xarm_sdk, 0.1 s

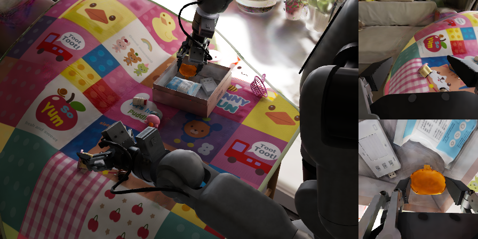R 602 -320 41, 25 9 -97, 82 51 26, 61. L 537 222 181, 95 -12 -28, -12 -99 1, 98. Camera -70 773 959, 41 -63 -66, -84 -54 0
right.set_servo_cartesian([601.8, -319.8, 40.5, 165.1, 3.0, 121.1])
right.set_gripper_position(524)
left.set_servo_cartesian([537.0, 221.8, 180.5, 177.1, -73.6, -4.0])
left.set_gripper_position(850)

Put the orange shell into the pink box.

right.set_servo_cartesian([603.0, -320.3, 28.9, 165.0, 3.1, 121.0])
right.set_gripper_position(225)
